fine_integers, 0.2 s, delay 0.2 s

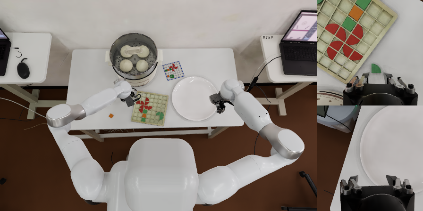R 448 -368 130, 0 0 -100, 94 35 0, 70. L 519 179 25, 14 6 -99, -46 89 -1, 37. Camera 49 -21 1396, 30 0 -95, 2 -100 1
44753,-36819,13018,17866,25819,9,7003,51876,17879,2454,-7059,29067,443,3694

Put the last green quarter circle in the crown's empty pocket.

44729,-36823,13012,17897,25808,4,7005,51846,17831,1095,-7070,29034,545,3046
